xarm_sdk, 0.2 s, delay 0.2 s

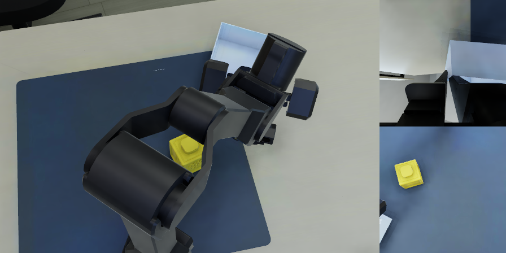R 261 -282 57, 63 -43 -65, 57 82 0, 1. Camera -124 -5 702, 45 -17 -87, -34 -94 1
arm.set_servo_cartesian([260.5, -282.4, 56.6, 179.8, 49.3, 145.3])
arm.set_gripper_position(9)

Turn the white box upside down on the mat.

arm.set_servo_cartesian([260.8, -281.7, 84.2, 180.2, 49.6, 145.6])
arm.set_gripper_position(0)
